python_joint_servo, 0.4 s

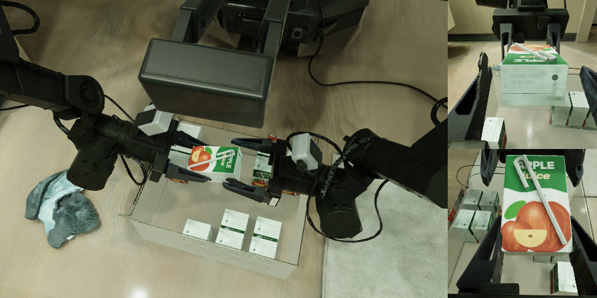R joints 26 91 -49 -33 47 -81, 284 -53 243, -2 95 -30, 100 3 0, 51. L joints -30 108 -53 -64 -64 65, 279 0 257, 3 -100 7, -100 -3 1, 79. Camera 556 42 768, -50 -11 -86, -21 98 0
right.servo_j([0.458, 1.593, -0.862, -0.583, 0.813, -1.416])
right.gripper.move(0.051)
left.servo_j([-0.522, 1.879, -0.919, -1.108, -1.115, 1.141])
left.gripper.move(0.079)

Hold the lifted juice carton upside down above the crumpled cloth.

right.servo_j([0.468, 1.600, -0.861, -0.592, 0.824, -1.411])
right.gripper.move(0.035)
left.gripper.move(0.080)
